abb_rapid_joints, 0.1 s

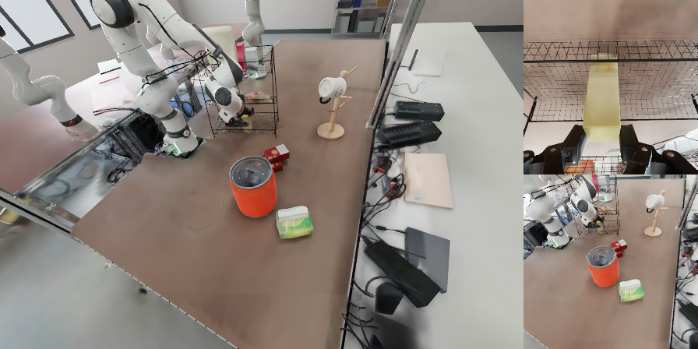R joints 13 -6 1 -157 63 126 39, 306 244 137, -20 69 -69, -96 -27 1, 37. Camera 851 -610 748, -33 56 -76, 91 39 -11
MoveAbsJ [12.7,-6.4,1.4,-156.7,63.1,126.3,39.0], vmax, fine, tool0;
g_MoveTo 37.0;

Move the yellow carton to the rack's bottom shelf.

MoveAbsJ [13.3,-7.4,1.3,-157.1,62.6,127.3,39.5], vmax, fine, tool0;
g_MoveTo 0.0;
